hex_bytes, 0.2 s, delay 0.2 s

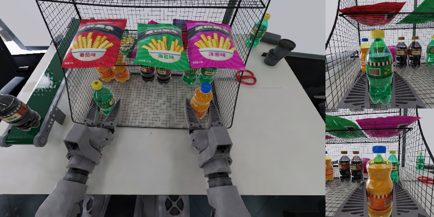R 126 432 297, -7 7 99, 100 0 7, 70. L -190 445 308, 13 6 99, 99 1 -13, 66. Camera 494, 0 85 53, 100 0 0

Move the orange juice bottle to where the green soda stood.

8078037FF8008008003BD80A8007F78017EF7FA3C3
